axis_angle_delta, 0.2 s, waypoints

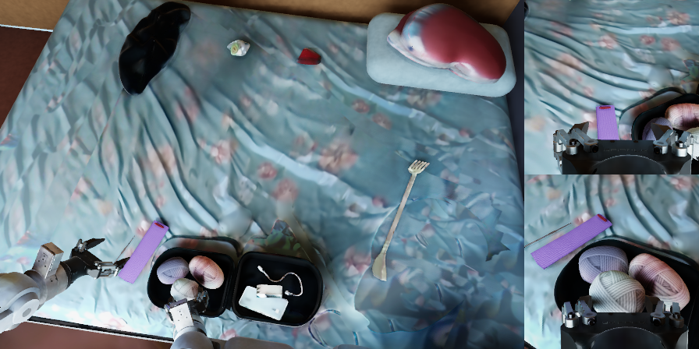R 343 167 89, 57 30 -77, 46 -89 -1, 71. L 399 343 227, 61 -28 -74, -42 -91 0, 87. Camera 141 -80 1251, 46 7 -89, 15 -99 0

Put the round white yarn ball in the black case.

right position: 0.2 -0.3 -3.0; rotation: -0.33 -0.16 -0.93 1.1; gripper: 4.0
left rotation: -0.68 -0.27 -0.68 0.1; gripper: 8.7
